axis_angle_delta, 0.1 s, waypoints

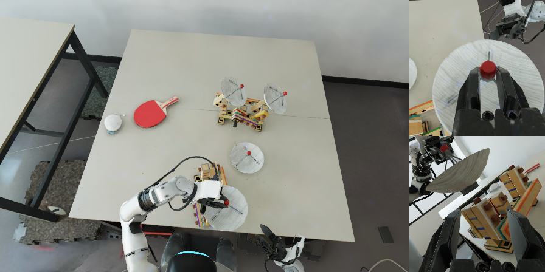R 170 -215 157, 64 72 28, 71 -40 -58, 49. L 237 -80 269, -13 -87 -48, -99 11 7, 17. Camera 65 -12 1050, 47 2 -88, 6 -100 1

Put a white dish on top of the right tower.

right position: 0.0 0.0 0.0; rotation: -0.02 0.89 0.46 0.9; gripper: 5.0
left position: -0.3 -0.1 -0.4; rotation: 0.27 -0.64 -0.72 1.7; gripper: 0.0
